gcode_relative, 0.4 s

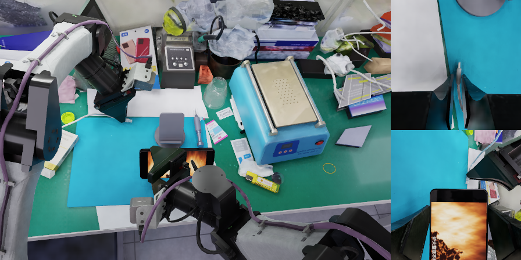R 257 -18 72, 55 76 -35, 52 2 85, 78. L 417 55 22, -25 -59 -77, -97 13 22, 11. Camera -5 3 725, 47 -16 -87, -7 -99 14

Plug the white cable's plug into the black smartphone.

T1 G91 G1 X-0.1 Y-0.1 Z-0.3 A0.0 B0.0 C0.0 S36.8
T2 G91 G1 X-10.3 Y5.0 Z17.9 A0.2 B1.5 C1.0 S0.0
